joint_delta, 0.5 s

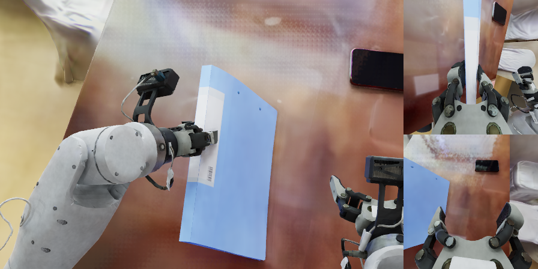R joints -89 -79 92 -127 -77 -3 63, 459 -234 201, 82 14 -56, 17 -99 0, 121. L joints 68 -86 -73 -108 54 38 -75, 467 49 184, 49 -47 -73, 13 -79 60, 20. Camera 201 -13 1015, 31 8 -95, 26 -97 0

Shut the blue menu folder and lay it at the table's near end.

L658508412482318316596480
